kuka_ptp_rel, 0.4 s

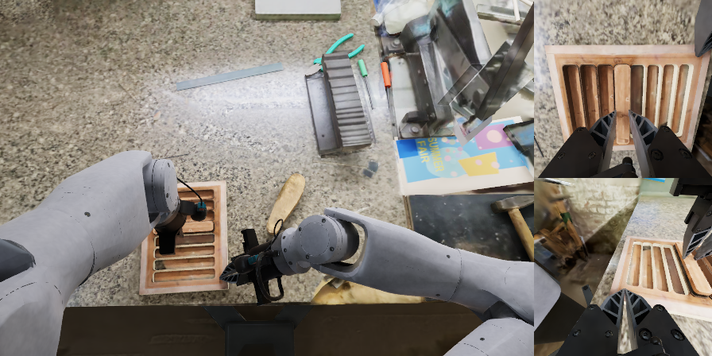R joints -21 -32 1 -129 50 26 35, 224 47 24, -16 77 -62, 98 20 0, 0. L joints -65 -93 82 -118 -98 7 -36, 327 145 33, 0 0 -100, -100 -3 0, 17. Camera 159 -37 787, 34 -1 -94, -3 -100 0

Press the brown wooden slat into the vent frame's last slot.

R: PTP_REL {A1 0.02, A2 0.00, A3 0.00, A4 -0.01, A5 0.00, A6 -0.07, A7 0.10}
L: PTP_REL {A1 0.65, A2 -0.04, A3 0.01, A4 -0.04, A5 -0.04, A6 -0.05, A7 0.70}
L: GRIP(1.8)
